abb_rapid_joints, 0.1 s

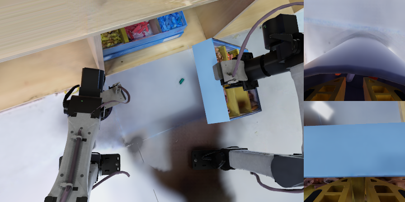R joints 0 92 89 -91 -23 -100, 263 -165 214, -6 39 -92, 99 17 0, 12. L joints -5 71 36 -47 0 58, 203 213 49, 14 -1 -99, -88 -46 -12, 19. Camera 129 157 794, 11 -18 -98, -2 -98 18
T_ROB_R: MoveAbsJ [-0.2,92.4,89.4,-91.0,-22.5,-99.9], vmax, fine, tool0;
T_ROB_R: g_MoveTo 12.1;
T_ROB_L: MoveAbsJ [-5.3,71.1,36.1,-47.0,0.4,57.6], vmax, fine, tool0;
T_ROB_L: g_MoveTo 19.0;

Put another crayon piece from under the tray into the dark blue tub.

T_ROB_R: g_MoveTo 0.0;
T_ROB_L: MoveAbsJ [-6.0,68.8,42.7,-56.8,0.5,56.9], vmax, fine, tool0;
T_ROB_L: g_MoveTo 18.8;
